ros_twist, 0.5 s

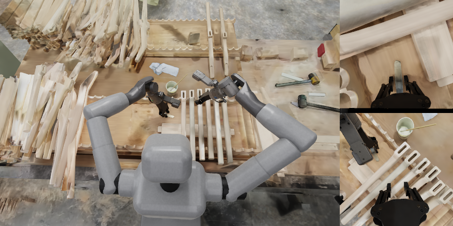R 471 -131 196, 31 39 -87, 79 -61 0, 33. L 476 47 15, -10 -35 -93, -96 27 0, 27. Camera -146 -10 1117, 50 3 -87, 5 -100 -1

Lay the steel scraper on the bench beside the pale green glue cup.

right_twist: {linear: {x: 0.000, y: 0.000, z: 0.000}, angular: {x: 0.00, y: 0.00, z: 0.00}}
right_gripper: {position: 0.033}
left_twist: {linear: {x: 0.001, y: -0.001, z: -0.004}, angular: {x: 0.00, y: 0.00, z: 0.00}}
left_gripper: {position: 0.000}
